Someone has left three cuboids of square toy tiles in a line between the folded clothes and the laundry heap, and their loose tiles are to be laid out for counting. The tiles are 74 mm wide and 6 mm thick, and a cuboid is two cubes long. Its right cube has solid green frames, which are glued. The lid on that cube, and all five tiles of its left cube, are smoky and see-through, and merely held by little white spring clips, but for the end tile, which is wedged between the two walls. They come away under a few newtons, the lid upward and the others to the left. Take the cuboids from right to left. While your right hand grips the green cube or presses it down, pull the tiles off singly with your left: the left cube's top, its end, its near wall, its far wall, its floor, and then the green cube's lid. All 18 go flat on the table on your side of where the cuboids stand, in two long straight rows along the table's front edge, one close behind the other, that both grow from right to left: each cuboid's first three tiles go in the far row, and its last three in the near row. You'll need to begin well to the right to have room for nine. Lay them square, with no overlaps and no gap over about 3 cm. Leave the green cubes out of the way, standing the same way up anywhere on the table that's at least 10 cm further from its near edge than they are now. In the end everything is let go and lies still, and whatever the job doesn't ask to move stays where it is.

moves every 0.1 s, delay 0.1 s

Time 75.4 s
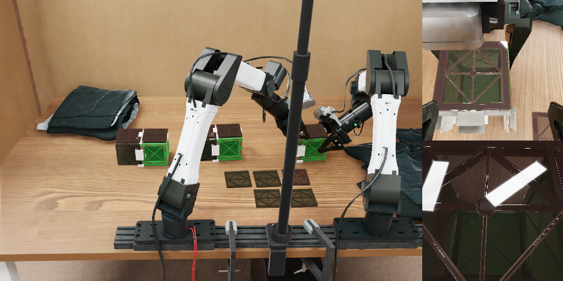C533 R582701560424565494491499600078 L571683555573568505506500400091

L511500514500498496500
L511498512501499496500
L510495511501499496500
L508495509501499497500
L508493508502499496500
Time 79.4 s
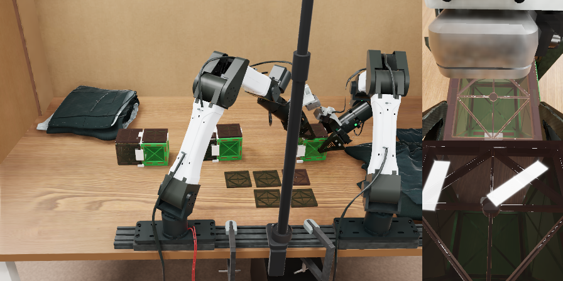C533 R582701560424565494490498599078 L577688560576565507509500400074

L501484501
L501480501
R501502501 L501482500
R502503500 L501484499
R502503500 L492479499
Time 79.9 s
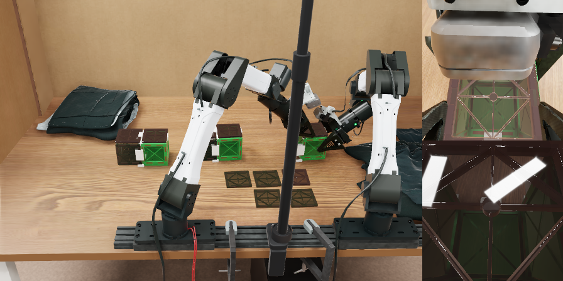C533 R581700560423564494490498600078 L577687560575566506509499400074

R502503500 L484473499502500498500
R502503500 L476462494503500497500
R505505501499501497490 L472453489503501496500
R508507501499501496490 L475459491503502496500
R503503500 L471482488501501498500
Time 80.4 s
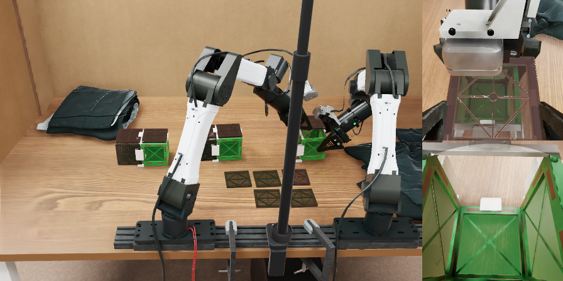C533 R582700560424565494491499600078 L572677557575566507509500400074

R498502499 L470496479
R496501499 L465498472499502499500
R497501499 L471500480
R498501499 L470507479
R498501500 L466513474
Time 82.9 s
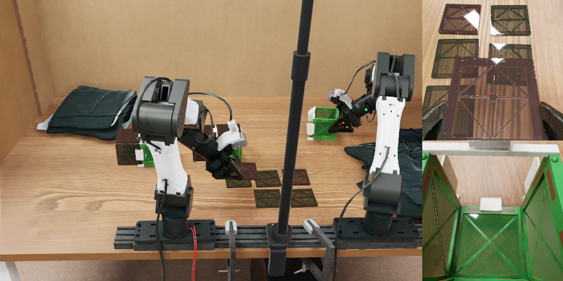C533 R598698585430569519523497597078 L519690510575566504505500400074

R510498515499509506490 L490531484499503499500
R507498512499507505490 L494531487
R505498511500506505490 L496531487496501499500
R505497510501505505490 L496527487495500500500
R505498509501505504490 L496523487494500500500
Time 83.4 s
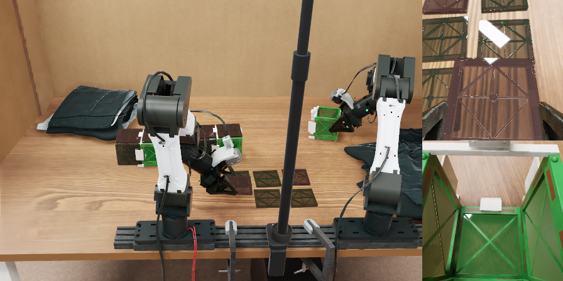C533 R600700589431568523530499595078 L516700507576565504502504400074

R505498508501504504490 L496520487494500500500
R505499507500504504490 L496519487495499500500
R505500507500504504490 L496518487495499499500
R505500507500504503490 L496518487494499499500
R506501507500504503490 L496518487494499500500
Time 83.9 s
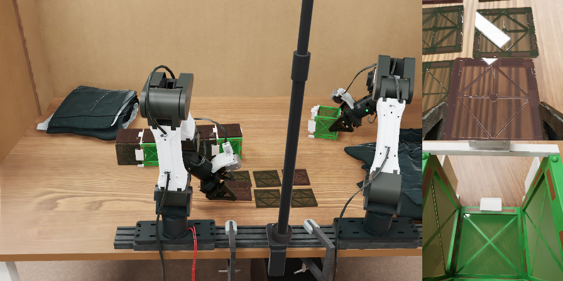C533 R601701590430567525532499595078 L516704507576565504501504400074

R506501506500504503490 L497515487494499500500
R506500506500503502490 L497512486494499500500
R505500505500503502490 L497510486494499500500
R505500504500503502490 L497510487494499500500
R505500504500503502490 L497509487495499500500
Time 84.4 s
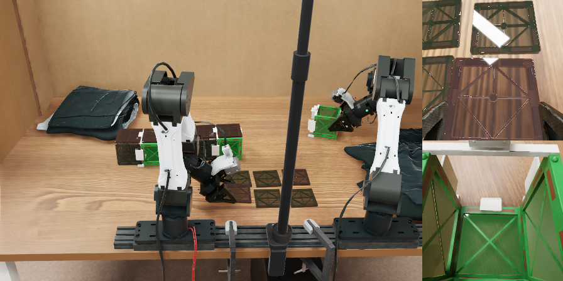C533 R601701591430566525533499594078 L516706507576565504501504400074

R505500504500503502490 L497509487495499500500
R505500503 L497507490496499499500
R504500502 L498504495
R502499502 L499502498
hold
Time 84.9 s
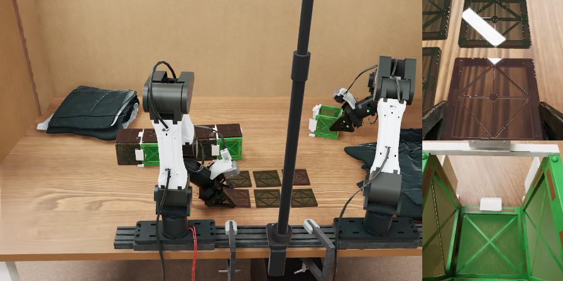C533 R602701591429566527535500594078 L515708504576565501502500400074

hold
hold
hold
R499499501501500500516 L500501500500500501514
R499499500500500500516 L500501500500500501512
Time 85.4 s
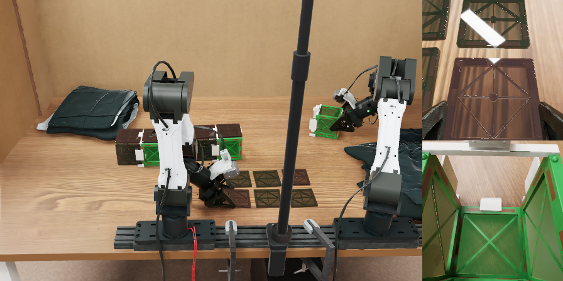C533 R602701592429565527536500593078 L515708504576564501502500400074

R499499499500500500511 L500500500500500501508
R499499498
R499500498
R499500498
R506493497 L503493501501501498500
R512485497501500500500 L506486502503501495500
R516481498 L506474512508501494500
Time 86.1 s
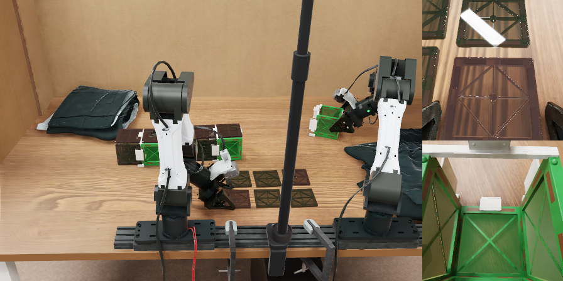C533 R603701591429565527536501593092 L515708504576565502502500400086

R517479500504500499500 L507464521511501494500
R514479499505499499500 L507458529514501495500
R510481500505498498500 L507463529514501496500
R510478500506498498500 L502465529508500499500
R511475500506498498500 L498466530502498502500
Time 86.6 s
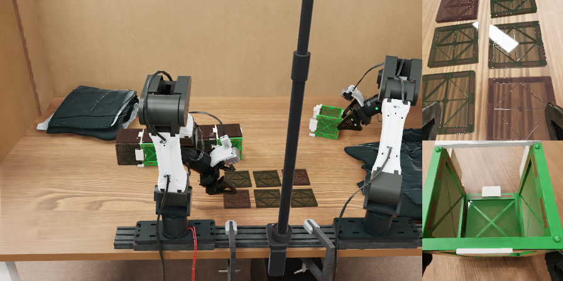C533 R608698590429566527538503592092 L516698510578562509502512401086

R513474498506498498500 L495462538503497504500
R511475501507498498500 L495471532504498504500
R511471501507498498500 L487479532500497510500
R511465500507497498500 L479485533495496516500
R510467501507498498500 L480487532499497515500
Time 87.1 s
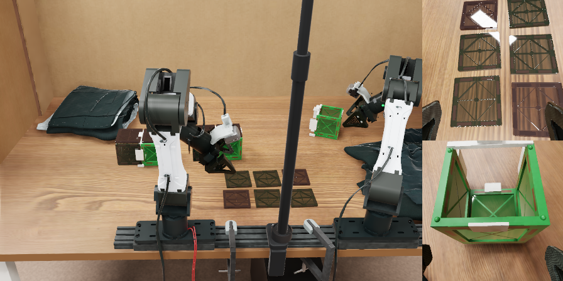C533 R612694588429566526538504592092 L515688518575566507503508400086

R502469500508497498500 L480487537503498514506
R493471496506496499500 L480487538503498513506
R488467494505495499500 L480485544503498514500
R476468490505493500500 L480485544504498514500
R465471488505492500500 L480487543504498513500
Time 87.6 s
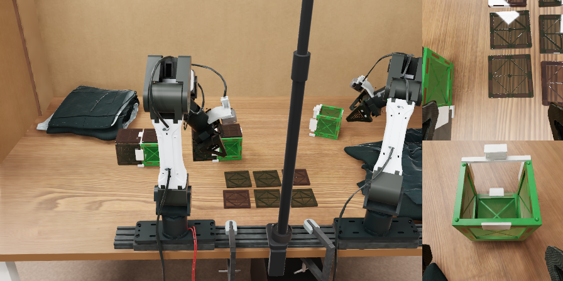C533 R613687586429565525537504593092 L508682533560580507505506400091

R454474484504491501500 L479488542503498513500
R461480486503492501500 L483491533503498511500
R463483486503493502500 L482491535503498511500
R462486486502494502500 L481491537502498512500
R456486484502494502500 L479491544503498513500
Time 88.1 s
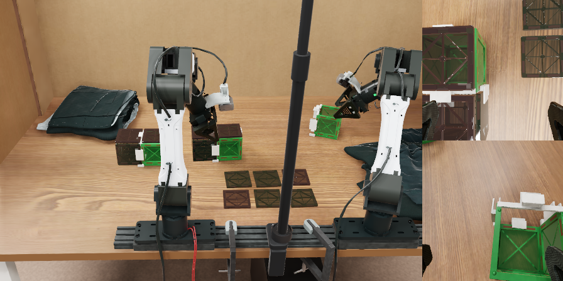C533 R599682581426564520527502596092 L503678547548587509506508400091

R464485488502495502500 L482493533503498510500
R464486487501496502500 L485497525503498508500
R462488487501496502500 L487500521502498507500
R456489484501495502500 L487502524502499507500
R464488487500495502500 L489501518501499505500
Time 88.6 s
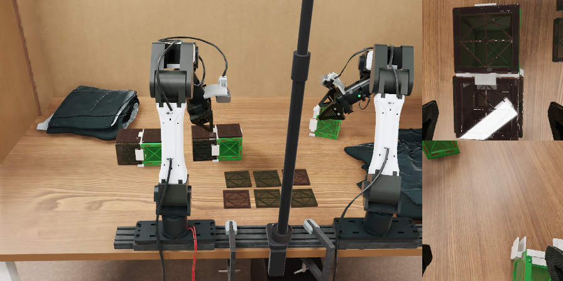C533 R586681578424563516522501598092 L499677557538592512506511401091

R465488486500496503500 L492499512501499504500
R463490486501496503500 L494497508
R457490483501495503500 L495496507
R465489485500495502500 L496497506
R466489486500496503500 L497497506
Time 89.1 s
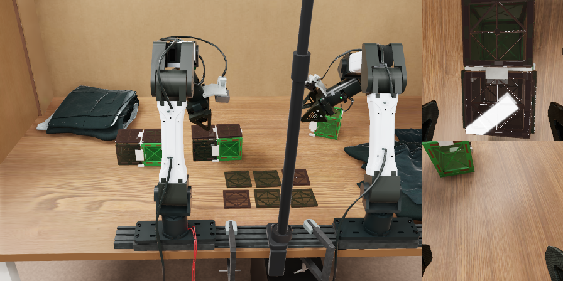C533 R569681574421560510513501599092 L497678560534593512507511401091

R464491487501496503500 L497498505
R458491485500496503500 L498499503
R465490485499496502500 L498500501
R466491485499497502500
R464491487500497503500
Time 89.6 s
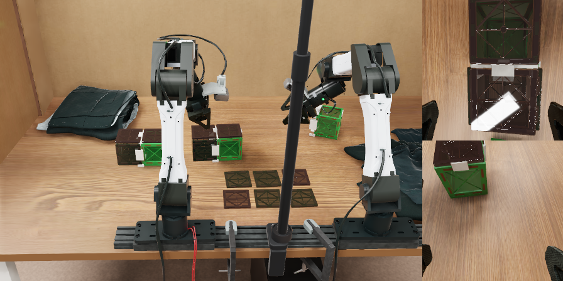C533 R555681571419558506507500600092 L496678561533593513507512401091

R458492485500496503500
R467492484499496502500
R468493484499496502500
R465494486500496503500
R461495486500496503500
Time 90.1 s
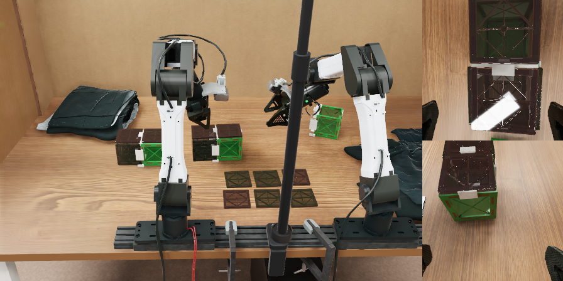C533 R541681569417556502502499600092 L496678561533593513507512401091

R467497484498496502500
R474501485497497501500
R479504488498498501500
R480506489498498501500
R482509488497498500500
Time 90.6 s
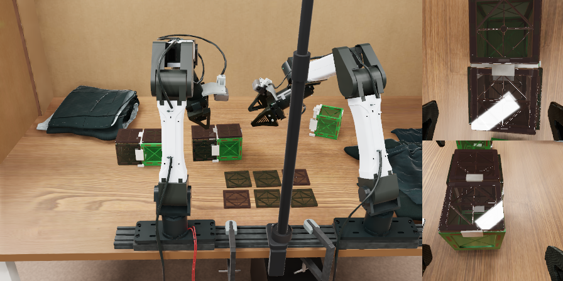C533 R529679566415553500497496600092 L496678561533593513507512401091

R485511489497498500500
R488512490497498499500
R490514490496498499500
R490515490496498499500
R489514492497498499500
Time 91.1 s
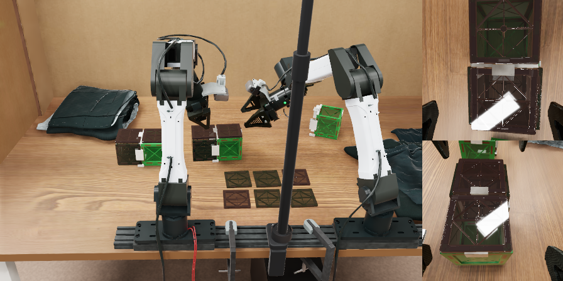C533 R524679565415552498495497600092 L496678561533593513507512401091

R489512491497498499500
R491511492
R494509494
R497508496
R497508496
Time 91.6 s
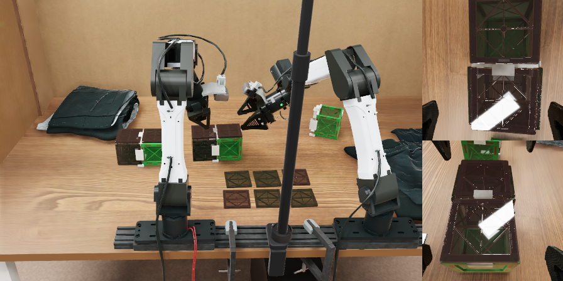C533 R522681564415552496494498600092 L496678561533593513507512401091

R497508496
R498507496
R499505497
R500504498
R501504498
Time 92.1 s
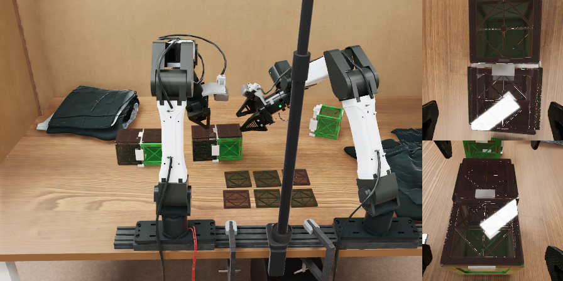C533 R521682563415552495493499600092 L496678561533593513507512401091

R501503498
R500502499
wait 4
R501507499499500499500 L500501499
R501513498497500499500 L499503498499500499500
R502521498495500498500 L498509497497500499500
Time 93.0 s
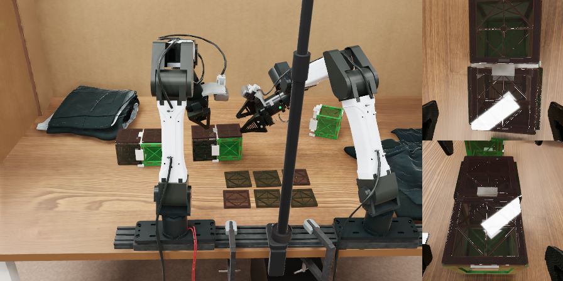C533 R521683562415553494493500600092 L496678561533593513507512401091

R502525499495500497500 L499514496495500499500
R498526496497500498500 L501518495494500499500
R495523495 L502517495494501499500
R494520493499499499500 L502514495495500499500
R496513494 L502510496497500499500
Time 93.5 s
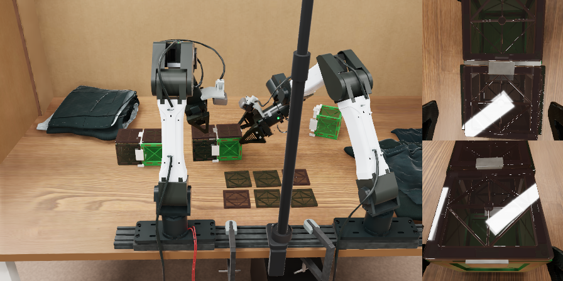C533 R520694561416554492493504600092 L495682561533594509507507400091

R497510498500500500500 L502509496497500499500
R496508501502500501500 L502510495496500499500
R495510501 L502512495496500499500
R496510499501500500500 L502510496497500499500
R496508501 L502508495497500499500
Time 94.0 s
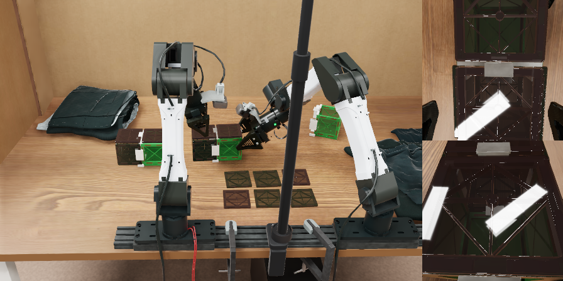C533 R518698560416554492492503600092 L495685561533594506507504400091

R496506503502501501500 L502508495497500499500
R496506505503501501500 L502509495497500499500
R497505504 L502508495497500499500
R499504502 L502507495497500499500
R499502502 L502506495
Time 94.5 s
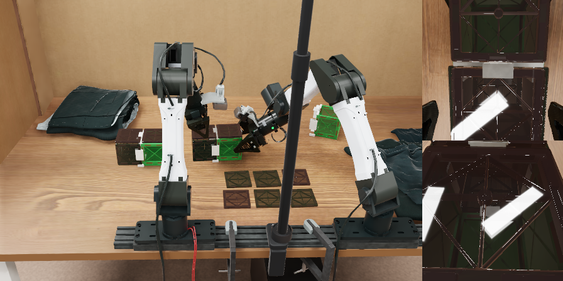C533 R516700561415553494492499600092 L495687561533594504507502400091

R499499502 L502504496
R499498502 L502504496
R499498502 L502504496
R499498502 L502504496
R499498502 L501504495
R499498502 L501503496
R500498502 L501502498
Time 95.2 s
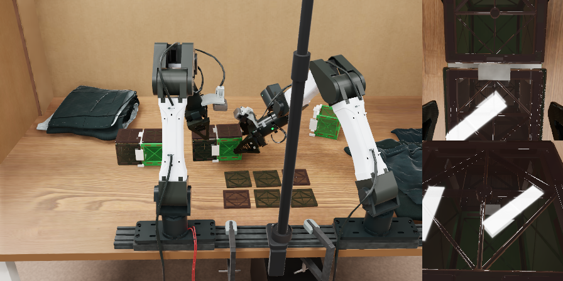C533 R516701561416553494492500600092 L495688560534594503507500400091

R499498502
R499498502
R499498502
R499498502
R499498502501500501477 L500500500500500500477
R499498502501500501477 L500500500500500500477
R500498501501500500489 L500500500500500500489
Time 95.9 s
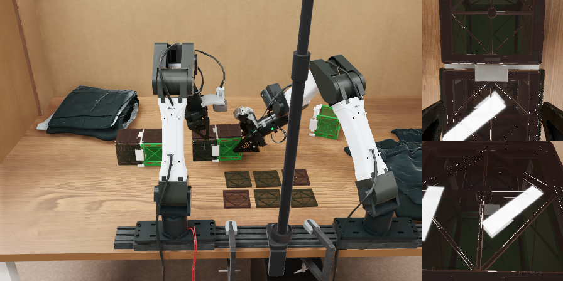C533 R516701561415553494493500600079 L495688559534594502507500400077

R500498501501500500492 L500500500500500500495
R500498501501500500491 L500500500500500500495
R500499501501500500491 L500500500500500500495
L500500500500500500505
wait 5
L494499500
L488499500
L483499500
L479498500
R502499501 L479486503502500503500
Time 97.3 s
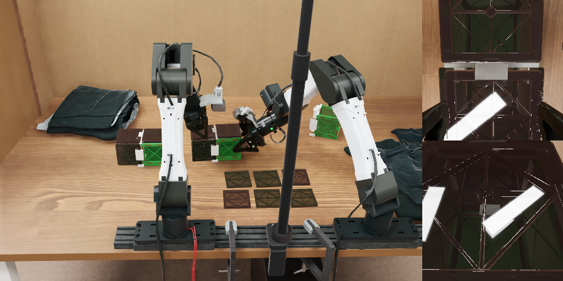C533 R516701561415553494492499600078 L494688559536593502507499400074

L482474506504500503500
L488467505505498503500
L495464503506496503500
L499462492505489502500
L501457487507483503500
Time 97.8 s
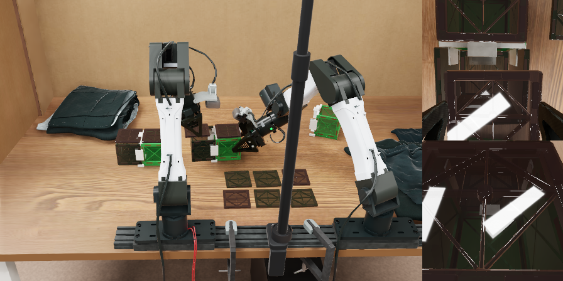C533 R515701561416553494492499600078 L490684557535594499510495401074

L504460479506478502500
L505468475504475502500
L508477473502473502500
L508481472501472501500
L507487472501471501500
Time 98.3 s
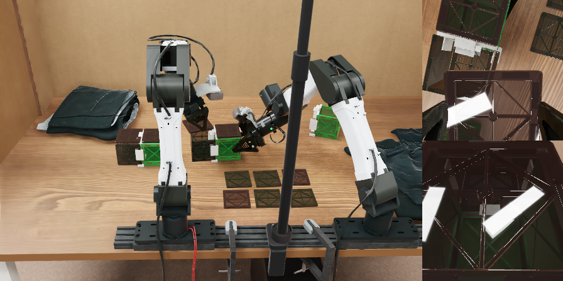C533 R515701561416553494492499600078 L492674546533594510536498407074

L507493472502471502500
L506502473501471502500
L505508474500470502500
L502515479500469502500
L501520482501469502500
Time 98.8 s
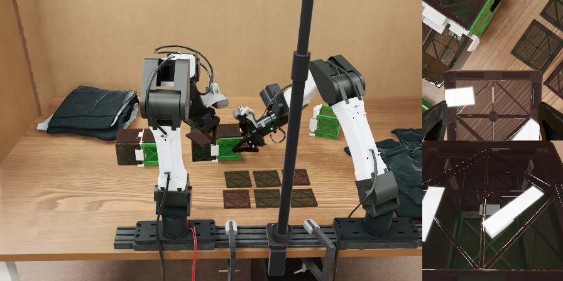C533 R516701561416553494492500600078 L496676534527594519564497423074

L499523486501469502500
L498524489501469502500
L497523495502468502500
L496523498503467503500
L495522501504467502500
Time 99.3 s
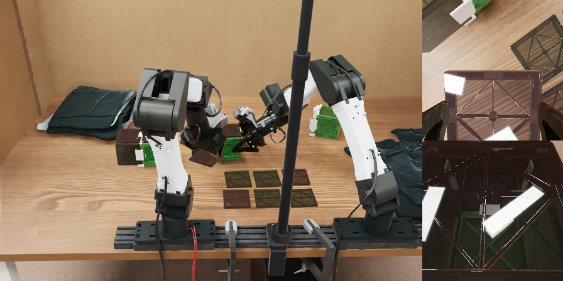C533 R516701561416553494492499600078 L497690527518595525586496450074

L493522503504466502500
L493521504504467502500
L493521504503470503500
L493516504503475503500
L493512505503481503500
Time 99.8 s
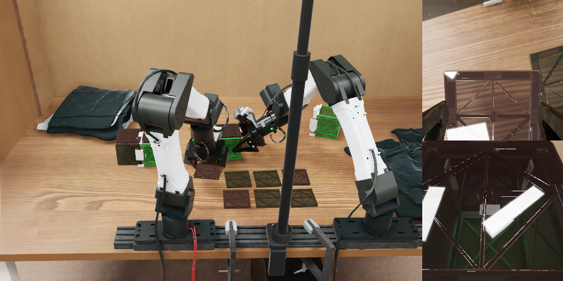C533 R516701561416553494492499600078 L498700527509595530598497480074

L494509506504486502500
L495507505504490502500
L496506504503493503500
L497505504503494503500
L497505505503495503500
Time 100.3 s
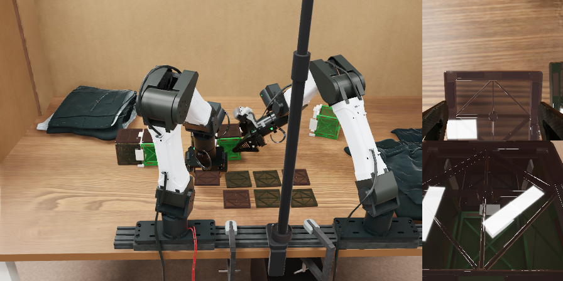C533 R516701561416553494492499600078 L496707527504595531600497497074

L497504505503495503500
L497503505504496503500
L497500505504497503500
L497499502503498503500
L497499502502498503500
